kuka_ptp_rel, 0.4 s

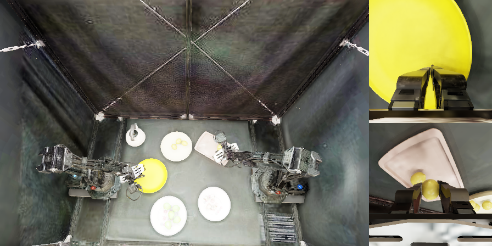R joints -24 -6 51 -39 26 68, 179 -195 69, 41 23 -88, -52 85 -1, 26. L joints 10 -18 74 3 13 71, 38 264 16, 6 -34 -94, -42 84 -33, 0. Camera -233 1 1252, 45 1 -89, 3 -100 0

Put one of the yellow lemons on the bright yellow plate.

R: PTP_REL {A1 6.86, A2 4.45, A3 -6.13, A4 -0.80, A5 1.21, A6 1.89}
R: GRIP(0.0)
L: PTP_REL {A1 0.40, A2 0.05, A3 -0.05, A4 -1.25, A5 0.00, A6 1.61}
